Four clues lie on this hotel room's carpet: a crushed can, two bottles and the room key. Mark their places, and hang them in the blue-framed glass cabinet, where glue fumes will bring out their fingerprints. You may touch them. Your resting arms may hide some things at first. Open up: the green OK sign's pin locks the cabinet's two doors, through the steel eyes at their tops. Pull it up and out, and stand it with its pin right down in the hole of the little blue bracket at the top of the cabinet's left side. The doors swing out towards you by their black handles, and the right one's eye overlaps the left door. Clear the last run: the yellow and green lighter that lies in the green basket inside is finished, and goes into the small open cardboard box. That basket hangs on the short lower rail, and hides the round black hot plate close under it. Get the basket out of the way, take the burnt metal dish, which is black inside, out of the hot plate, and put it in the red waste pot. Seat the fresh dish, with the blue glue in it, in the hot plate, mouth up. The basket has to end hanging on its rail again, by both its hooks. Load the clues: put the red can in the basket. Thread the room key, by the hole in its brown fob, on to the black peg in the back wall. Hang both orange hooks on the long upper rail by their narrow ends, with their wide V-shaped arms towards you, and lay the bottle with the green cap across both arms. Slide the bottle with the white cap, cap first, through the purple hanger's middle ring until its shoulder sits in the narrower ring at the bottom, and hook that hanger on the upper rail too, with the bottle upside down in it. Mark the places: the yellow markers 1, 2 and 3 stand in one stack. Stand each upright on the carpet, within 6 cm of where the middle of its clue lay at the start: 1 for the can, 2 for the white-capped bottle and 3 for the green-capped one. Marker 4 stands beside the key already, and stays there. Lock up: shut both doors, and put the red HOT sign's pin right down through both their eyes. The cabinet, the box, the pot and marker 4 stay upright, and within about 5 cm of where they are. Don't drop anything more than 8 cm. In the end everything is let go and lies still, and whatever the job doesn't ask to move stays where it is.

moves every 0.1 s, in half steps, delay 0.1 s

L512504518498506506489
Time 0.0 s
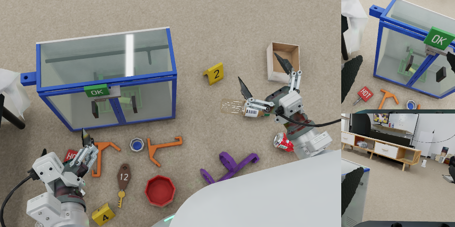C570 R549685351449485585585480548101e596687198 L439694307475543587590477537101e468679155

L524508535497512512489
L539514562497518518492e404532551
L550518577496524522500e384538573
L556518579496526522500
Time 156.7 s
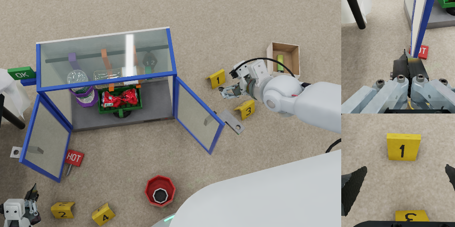C570 R547775383469580551585500553094e626659296 L403757290501553585600500499000e388633197

R478504538504504501500
R491502518
R498500508
R503500503
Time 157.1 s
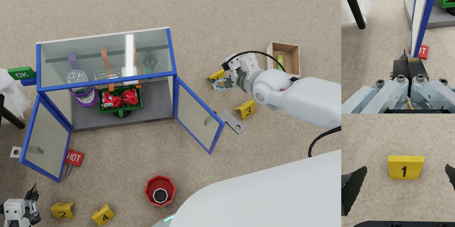C570 R544775387469579553586499552094e621662297 L403757290501553585600500499000e388633197

hold
hold
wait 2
R499518504498500499481
R496536507498500499481
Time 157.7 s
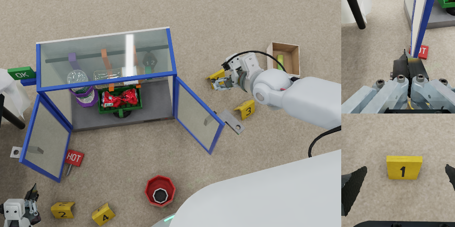C570 R544776388469579553586499551091e619663298 L403757290501553585600500499000e388633197

R493544513500500500486
R492544516
R494540515
R494534515
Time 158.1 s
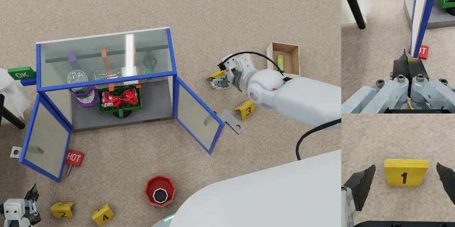C570 R541783391469579553586500551076e613667299 L403757290501553585600500499000e388633197

R499520510498500499460
R501508502500500500460
R504502499500500500460
R501502496500500500460
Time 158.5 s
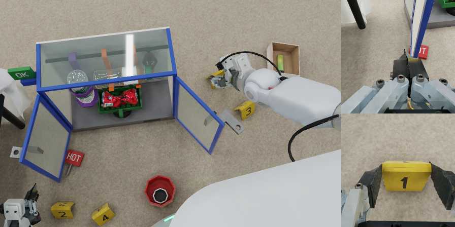C570 R541785393469579553586500551058e610668300 L403757290501553585600500499000e388633197

R501504496498500499460
R501504496498500499460
R501502496
hold
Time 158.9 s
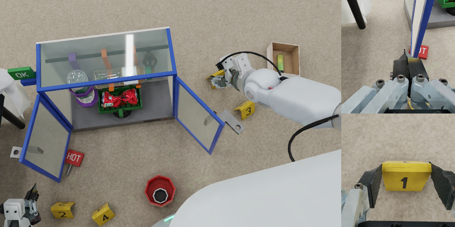C570 R541786393469579553586500551058e612667300 L403757290501553585600500499000e388633197

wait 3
R503478497
R505454495
R525430478502498501490
R540416459503496503490
R563426432501494502490
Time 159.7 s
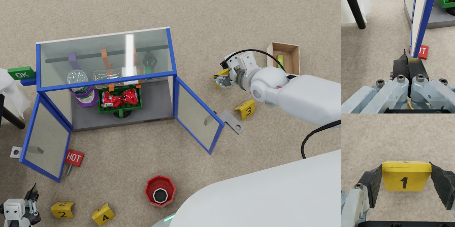C570 R547775388469579552586499552058e622661296 L403757290501553585600500499000e388633197

R569436419499492502490
R577458411500492500490
R581476405500492500490e579450430
R585496396498490499490e569452427
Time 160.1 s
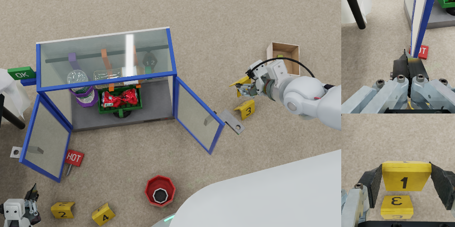C570 R563766371466579551583499556058e640648286 L403757290501553585600500499000e388633197

R590496402499492502490
R591500406500494500490
R592508402500492500490
R588522401498492499490
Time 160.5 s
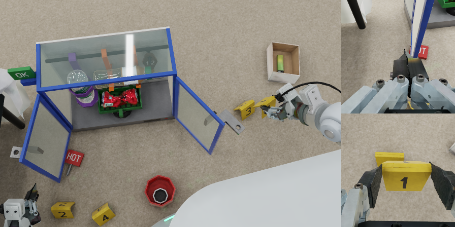C570 R581766352462578549579500561058e650638275 L403757290501553585600500499000e388633197

R594536403499494498490
R588550409498494499490
R589560412498494499490
R568564439
